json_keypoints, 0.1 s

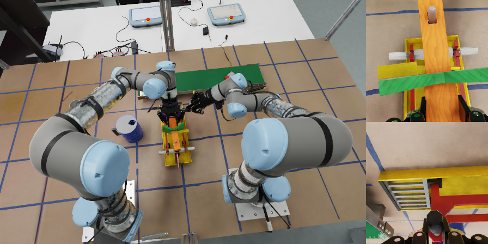R 453 -80 125, 1 72 -70, -100 1 0, 18. L 354 15 147, -51 0 -86, 0 100 1, 39. Camera -36 -11 1019, 42 -3 -91, -11 -99 -2
{"right": {"points": [451.4, -166.3, 208.9, 472.2, -80.6, 125.2, 433.9, -80.0, 125.1]}, "left": {"points": [415.1, 14.5, 250.4, 353.6, 44.8, 147.5, 353.6, -14.6, 147.2]}}

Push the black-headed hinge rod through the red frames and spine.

{"right": {"points": [448.4, -154.7, 208.0, 459.2, -67.9, 125.3, 438.8, -67.7, 125.3]}, "left": {"points": [416.6, 10.6, 250.7, 355.6, 20.2, 147.4, 355.6, 0.2, 147.4]}}
